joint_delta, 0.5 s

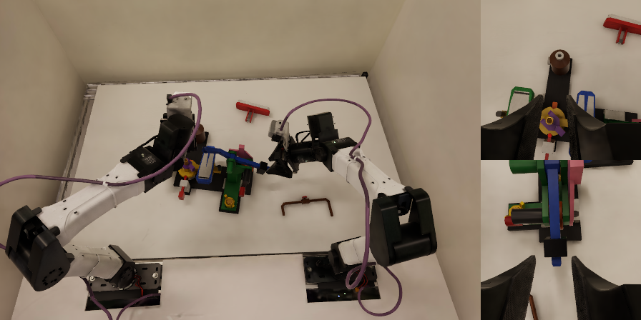R joints 12 79 50 -24 -53 -45, 279 -122 149, 18 86 -48, 98 -22 -4, 40. L joints -42 77 60 -13 -36 -16, 348 119 235, 92 -4 -40, -6 -100 -3, 26. Camera -169 -24 945, 51 -1 -86, -4 -100 -1

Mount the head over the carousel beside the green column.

R496485525487475492499 L500500500500500500501
